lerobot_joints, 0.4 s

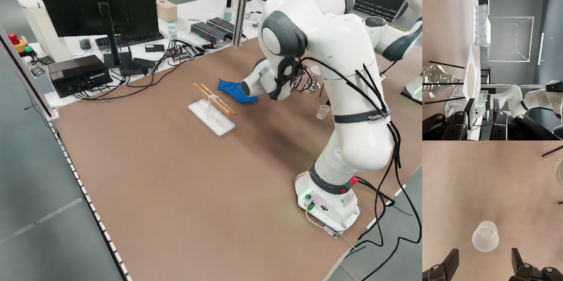R joints 45 38 30 -94 -23 127 68, 227 120 109, -1 0 -100, 26 -97 -1, 73. L joints 25 38 -43 -130 -83 115 70, 411 129 170, -14 -99 0, 1 0 100, 27. Camera -54 1136 774, 47 -45 -76, -63 -77 7
{"right_j1.pos": 45.4, "right_j2.pos": 38.0, "right_j3.pos": 30.1, "right_j4.pos": -94.4, "right_j5.pos": -22.9, "right_j6.pos": 127.3, "right_j7.pos": 68.3, "right_grip.pos": 82, "left_j1.pos": 25.1, "left_j2.pos": 38.5, "left_j3.pos": -43.0, "left_j4.pos": -130.5, "left_j5.pos": -83.5, "left_j6.pos": 115.1, "left_j7.pos": 69.8, "left_grip.pos": 30}

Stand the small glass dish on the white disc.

{"right_j1.pos": 46.2, "right_j2.pos": 38.8, "right_j3.pos": 29.6, "right_j4.pos": -92.9, "right_j5.pos": -23.3, "right_j6.pos": 126.4, "right_j7.pos": 68.4, "right_grip.pos": 81, "left_j1.pos": 25.1, "left_j2.pos": 38.5, "left_j3.pos": -43.0, "left_j4.pos": -130.4, "left_j5.pos": -83.4, "left_j6.pos": 115.1, "left_j7.pos": 69.7, "left_grip.pos": 30}
